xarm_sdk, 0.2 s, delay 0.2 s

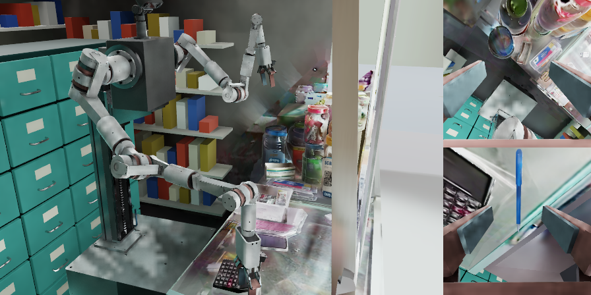R 676 -601 58, 0 0 -100, 62 -79 0, 64. L 521 373 455, 22 5 -97, 62 -78 10, 78. Base. Camera 887 -1455 811, -30 89 -34, 95 32 0
right.set_servo_cartesian([676.2, -600.9, 58.3, -179.9, 0.0, 38.0])
right.set_gripper_position(698)
left.set_servo_cartesian([520.6, 373.2, 454.9, 174.0, -11.4, 39.5])
left.set_gripper_position(850)
base.move(0.0, 0.0, 0.0)

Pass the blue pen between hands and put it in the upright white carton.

right.set_servo_cartesian([667.7, -609.8, 41.3, -179.4, 0.2, 38.4])
right.set_gripper_position(461)
left.set_servo_cartesian([520.5, 373.3, 454.9, 174.0, -11.4, 39.5])
